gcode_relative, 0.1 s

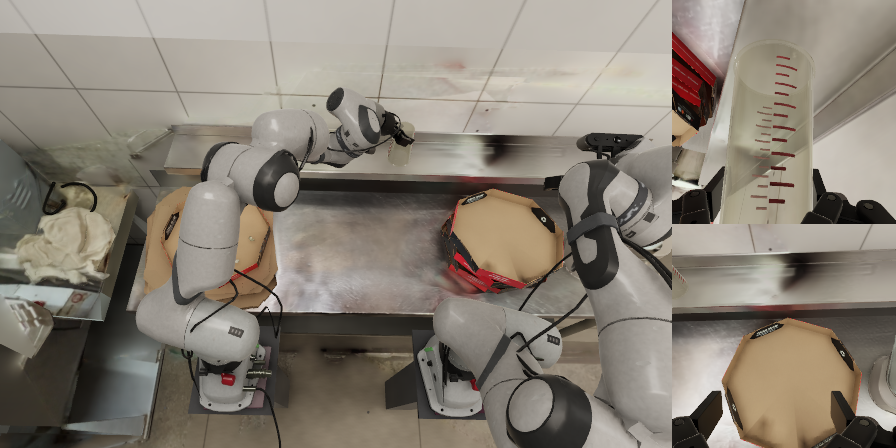R 346 -525 517, 47 -1 -88, -2 -100 0, 88. L 685 -199 304, 27 -69 -68, 90 43 -7, 67. Camera -179 39 1284, 47 -1 -88, 2 -100 2

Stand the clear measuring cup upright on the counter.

T2 G91 G1 X-7.8 Y5.8 Z1.7 A3.5 B0.3 C-1.3 S27.7
